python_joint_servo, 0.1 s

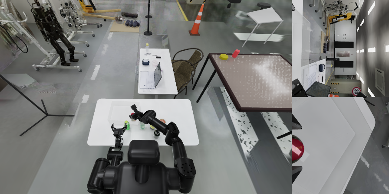R joints -62 -4 76 -57 -68 37 -10, 607 122 138, 54 48 -69, 66 -75 0, 64. L joints 18 1 -1 -101 1 -13 6, 488 239 185, 99 7 8, 6 -100 2, 107. Camera -70 -9 1296, 62 0 -78, 2 -100 2
right.servo_j([-1.081, -0.076, 1.321, -0.992, -1.181, 0.648, -0.183])
right.gripper.move(0.064)
left.servo_j([0.315, 0.010, -0.010, -1.762, 0.021, -0.220, 0.103])
left.gripper.move(0.107)

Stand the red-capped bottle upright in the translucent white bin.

right.servo_j([-1.091, -0.155, 1.286, -1.148, -1.240, 0.721, -0.260])
right.gripper.move(0.084)
